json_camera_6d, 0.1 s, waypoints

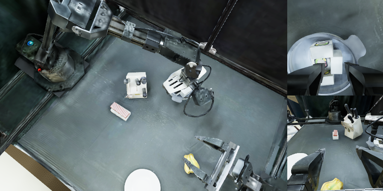R 145 161 554, -83 -49 27, 56 -78 29, 68. L 135 -31 709, 1 36 93, -85 49 -18, 33. Camera 706, 0 -35 -94
{"right": {"position": [0.145, 0.161, 0.554], "rotation": [-0.067, -0.392, -0.917, 0.559, -0.777, 0.291], "gripper": 0.068}, "left": {"position": [0.135, -0.031, 0.709], "rotation": [0.527, 0.791, -0.311, -0.850, 0.495, -0.181], "gripper": 0.033}}

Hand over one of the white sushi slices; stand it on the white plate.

{"right": {"position": [0.144, 0.161, 0.554], "rotation": [-0.069, -0.400, -0.914, 0.557, -0.776, 0.297], "gripper": 0.068}, "left": {"position": [0.135, -0.029, 0.718], "rotation": [0.531, 0.790, -0.308, -0.847, 0.498, -0.183], "gripper": 0.031}}
